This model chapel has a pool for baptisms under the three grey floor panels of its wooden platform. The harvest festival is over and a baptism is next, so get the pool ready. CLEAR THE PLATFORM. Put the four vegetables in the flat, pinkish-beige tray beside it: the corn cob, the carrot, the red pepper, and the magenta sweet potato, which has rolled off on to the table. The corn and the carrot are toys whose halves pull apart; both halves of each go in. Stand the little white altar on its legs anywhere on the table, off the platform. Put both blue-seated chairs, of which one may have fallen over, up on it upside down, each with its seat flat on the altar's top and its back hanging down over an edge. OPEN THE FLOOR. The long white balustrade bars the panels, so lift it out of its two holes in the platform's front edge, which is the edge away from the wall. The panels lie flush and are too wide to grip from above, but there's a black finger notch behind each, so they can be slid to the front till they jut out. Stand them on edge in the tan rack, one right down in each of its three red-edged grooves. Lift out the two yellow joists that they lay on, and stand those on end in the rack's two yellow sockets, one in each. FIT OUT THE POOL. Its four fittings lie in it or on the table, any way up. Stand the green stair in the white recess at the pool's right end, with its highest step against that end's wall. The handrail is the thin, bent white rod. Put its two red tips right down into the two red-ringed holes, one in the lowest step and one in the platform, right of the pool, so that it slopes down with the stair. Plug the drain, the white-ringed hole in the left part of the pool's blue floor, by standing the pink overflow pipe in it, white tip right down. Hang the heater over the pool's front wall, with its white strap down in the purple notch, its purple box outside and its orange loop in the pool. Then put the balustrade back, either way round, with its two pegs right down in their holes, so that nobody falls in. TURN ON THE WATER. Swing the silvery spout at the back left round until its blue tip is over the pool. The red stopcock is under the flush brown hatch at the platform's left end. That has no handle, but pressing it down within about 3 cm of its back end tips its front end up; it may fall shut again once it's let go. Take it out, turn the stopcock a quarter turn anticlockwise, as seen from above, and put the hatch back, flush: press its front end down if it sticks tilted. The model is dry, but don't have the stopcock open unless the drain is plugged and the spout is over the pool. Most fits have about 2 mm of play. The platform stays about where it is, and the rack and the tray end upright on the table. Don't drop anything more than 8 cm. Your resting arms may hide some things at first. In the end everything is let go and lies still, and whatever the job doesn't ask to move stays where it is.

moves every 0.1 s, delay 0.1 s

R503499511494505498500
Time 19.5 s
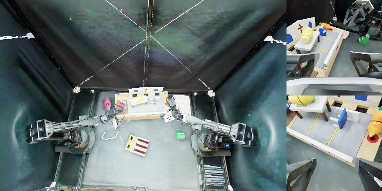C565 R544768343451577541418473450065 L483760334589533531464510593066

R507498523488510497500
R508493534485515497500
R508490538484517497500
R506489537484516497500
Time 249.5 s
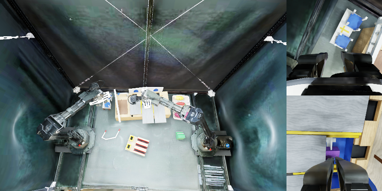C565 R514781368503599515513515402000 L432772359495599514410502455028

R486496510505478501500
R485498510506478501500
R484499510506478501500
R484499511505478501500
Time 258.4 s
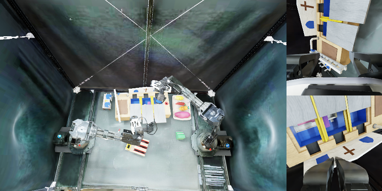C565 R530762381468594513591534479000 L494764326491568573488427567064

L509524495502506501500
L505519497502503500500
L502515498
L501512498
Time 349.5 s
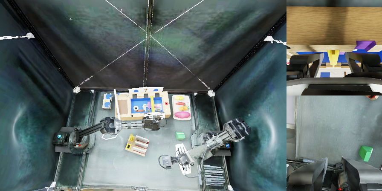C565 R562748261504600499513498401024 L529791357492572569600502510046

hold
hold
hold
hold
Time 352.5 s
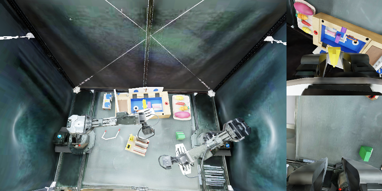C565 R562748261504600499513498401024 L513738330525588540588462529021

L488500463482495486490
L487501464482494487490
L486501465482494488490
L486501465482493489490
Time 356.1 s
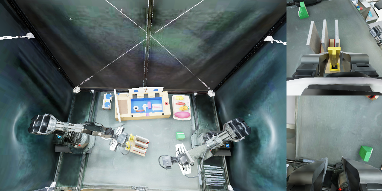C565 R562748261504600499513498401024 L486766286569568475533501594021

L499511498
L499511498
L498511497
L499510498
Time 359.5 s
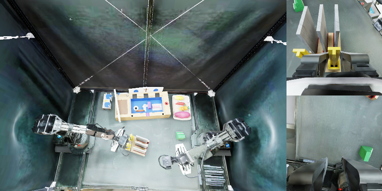C565 R562748261504600499513498401024 L486778286568568474534501594022

L498507499
L498506498
L498505499
L498504498
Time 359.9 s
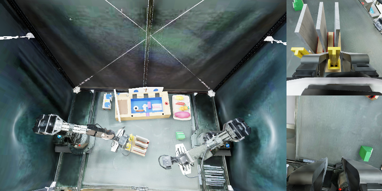C565 R562748261504600499513498401024 L486779286568568474533502594022

L498504498
L498504499
L498504499
L498504499
L498504499
L498504499
L498504499
L498504499
L498505499
L498504499
L498504499
L498505499
L498505499500500502518
L498504499500500502518
L498504499500500502515
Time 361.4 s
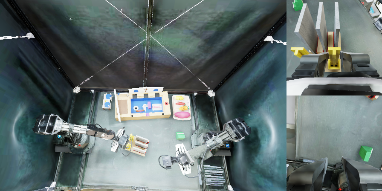C565 R562748261504600499513498401024 L486780286568569475533502594029

L499503498
L499503498
L500502498
L500502498
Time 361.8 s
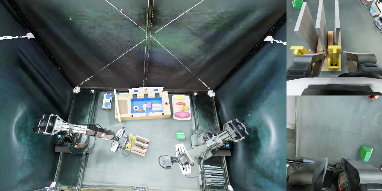C565 R562748261504600499513498401024 L485780286568569475533502594038

R496504513501495500500 L491494501
R491509526501490500500 L483485504
R487513538501488499500 L478478506
R490511532501492499500 L481485507
R491511532501492499505 L489494506
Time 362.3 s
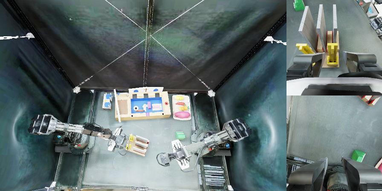C565 R558750269504600500526498403024 L481774286568569474534502594038

R490513533502489499505 L495501503
R488515540502488498500 L498503502
R490512531502492498500 L498503502
R491513531501492498500 L499503501
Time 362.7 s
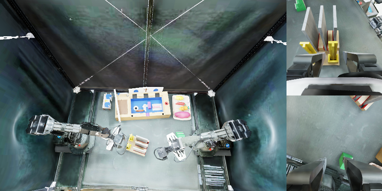C565 R554754279505600501540499408028 L479773287567569474534501594038

R490514533501489498500 L499502502
R488516539502488498500 L499502502
R492513531501492498500 L499503502
R492513530501492498506 L499503502
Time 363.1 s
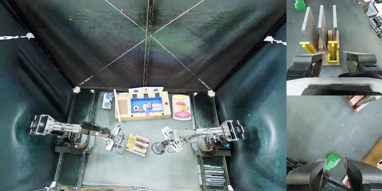C565 R550757290505600503552500415028 L479773287567569474534502594038

R491514533501489498506 L499502502
R489515539502488498500 L499503502
R491512531501491499500 L499503502
R490511530501491499500 L499503502
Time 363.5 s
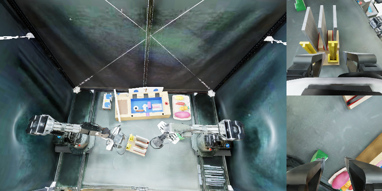C565 R547762301507600505564500423034 L479773287567569474534502594038

R488511533501489499500 L499503502
R486511539501488499500 L499503502
R489508531501492500500 L499502501
R489507531501491500506
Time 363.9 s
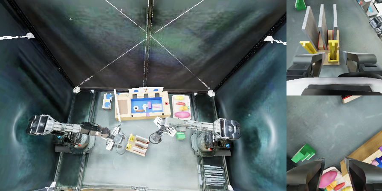C565 R544766312508599507574499433034 L479773287567569474534502594038

R487508533501489501506
R486510540502488500500
R490507532501491500500
R489507531501491500500
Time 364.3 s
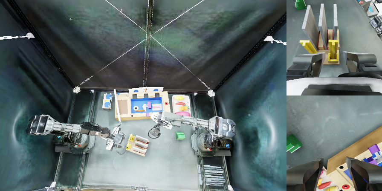C565 R540770322507599508583499445039 L479773287567570475534502594038

R487508534501489500500
R486510539502488500500
R490506532502492500500
R490506532501491500506
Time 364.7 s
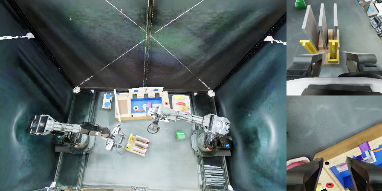C565 R536774333507599510590498457039 L479773287567570475534502594038

R488507534501489500506
R487509540502487500500
R491506532501491501500
R491506532501491501500
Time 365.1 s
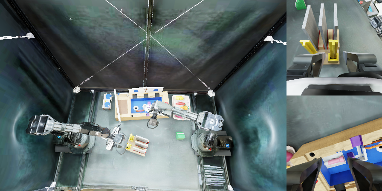C565 R532778344506599512596498471045 L479773287567570475534502594038

R488507534501489500500
R487509539502488500500
R491505532502491501500
R491505532502491501506
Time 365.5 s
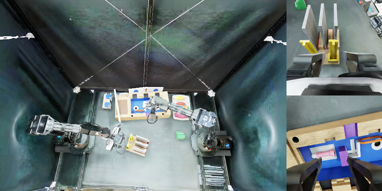C565 R528782354505599513599497485045 L478774287567570475533502594038

R490506534501490500506
R490506534501490500500
R492504531501492500500
R496500520501496501500
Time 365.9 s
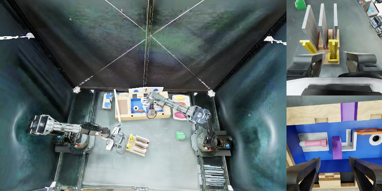C565 R524786365503599515600497498050 L478774287567570475533502594038

R498503513501498501500
R499505510
R499507509501498501500
R500505509
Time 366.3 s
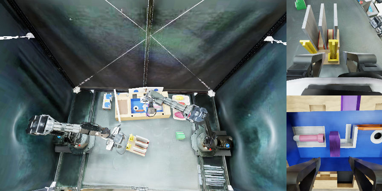C565 R523789368503599515600497502050 L478774287567570475533502594038

R500503508
R502504507
R502504507501499500500
R502503507
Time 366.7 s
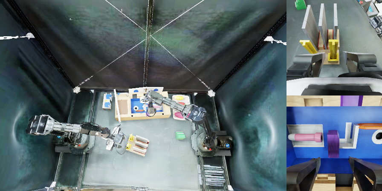C565 R522792370502599515600497504050 L478774287567570475533502594038

R502503507
R503499506
R503496505
R503495504
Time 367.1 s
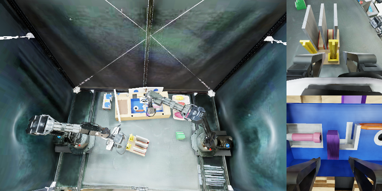C565 R522794370503599515600497505050 L478774287567570475533502594038

R502495504
R503495504
R502495504
R503495504
R503495504
R503495504
R503495504
R503495504
R502495503
R501496502
R500496501
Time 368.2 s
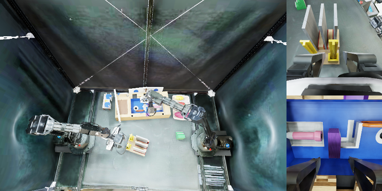C565 R522794371503599515600497504050 L478774287567570475533502594038

R499496500
R500496500
R500496501
R500496500
R500496500
R500496500
R500496501
R500496500
R500496500
R500496501
R500496500
R500504501
R500510501
R501514501
R502513500
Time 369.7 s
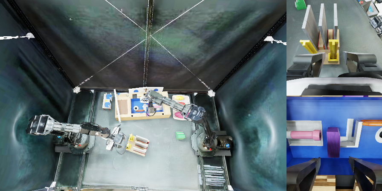C565 R522795372501599516600498505050 L478774287567570475533502594038

R503514499
R503515499
R503515500
R503515499
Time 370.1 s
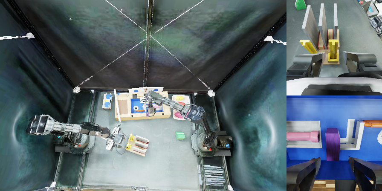C565 R522798372501599517600498505050 L478774287567570475533502594038

R503515499
R503515499
R503512499
R503509499
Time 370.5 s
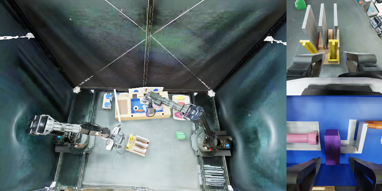C565 R522801373501599517600498505050 L478774287567570475533502594038

R504507499
R503506499
R503506498
R503506498
R503506498
R503506498
R503506498
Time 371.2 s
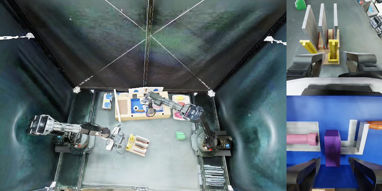C565 R522802373501599517600498505050 L478774287567570475533502594038

R503505498
R501503499
hold
hold
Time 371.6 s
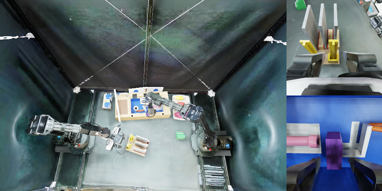C565 R522803372502599516600497505050 L478774287567570475533502594038

hold
hold
R500500500500501500460
R500500500500500500460
R500500500500500500463
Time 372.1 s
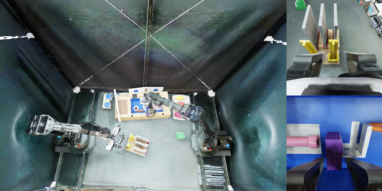C565 R522803372502599516600497504031 L478774287567570475533502594038

R500500500500500500477
R500500500500500500477
R500500500500500500477
R500476500
R500452500
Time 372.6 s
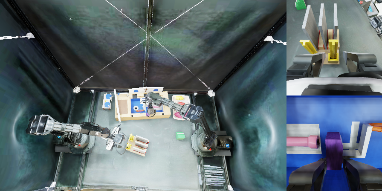C565 R523803372502599516600497504024 L478774287567570475533502594038

R499430500
R497416501502499503490
R500417491502498504490
R504421481502498504490
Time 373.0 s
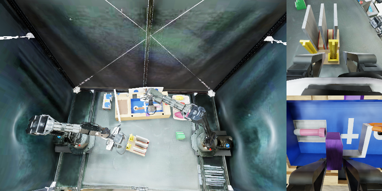C565 R524786371505599514600494503024 L478774287567570475533502594038

R507439470501497503490
R507456462501496503490
R508469457501496503490
R506479468501497502490
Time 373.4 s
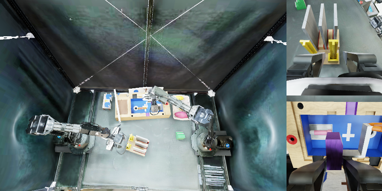C565 R527769363503599515600496505024 L478774287567570475533502594038

R507487468501497502490
R510491464501497501490
R512491458501496502490
R507491466501496502490
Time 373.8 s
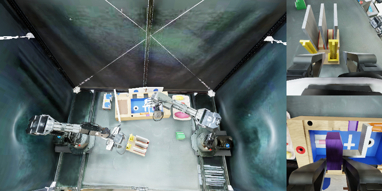C565 R531766352503599515600496507024 L478774287567570475533502594038

R508493467500497502490
R511495464500497501490
R512495459500497501490
R507495466501496501490
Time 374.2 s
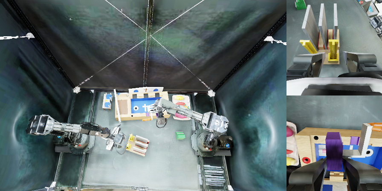C565 R535765341502599515600497509024 L478774287567570475533502594038

R508495467501496501490
R511496464500497501490
R513496458500497501490
R509496467500497501490
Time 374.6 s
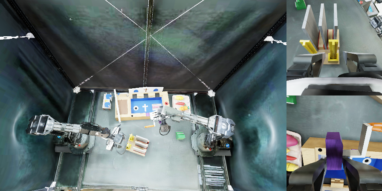C565 R539765330501599516599497511024 L478774287567570475533502594038

R509498467500496501490
R511498465500497501490
R513498458500496501490
R509498466500496500490
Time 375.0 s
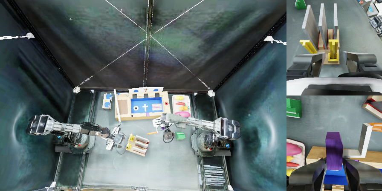C565 R543764318501599516599497514024 L478774287567570475533502594038

R509499467500496500490
R512501465
R514501458500496500490
R510501468500496500490
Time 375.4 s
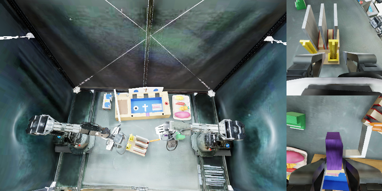C565 R546764307500599516599498516024 L478774287567570475533502594038

R510508470500496500490
R511514469
R512518462500497500490
R508513471500496500490
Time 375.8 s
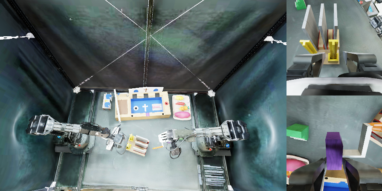C565 R550767297500599516598498517024 L478774287567570475533502594038

R506521481500496500490
R504530487
R504538486
R503529487
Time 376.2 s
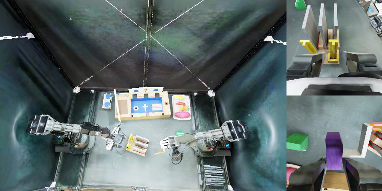C565 R553775291498599517598498519024 L478774287567570475533502594038

R502533492
R501538496
R501544497
R501534497
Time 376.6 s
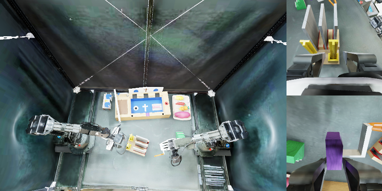C565 R553786289498599516598499520024 L478774287567570475533502594038

R501532497
R502532497
R502532497
R502527497
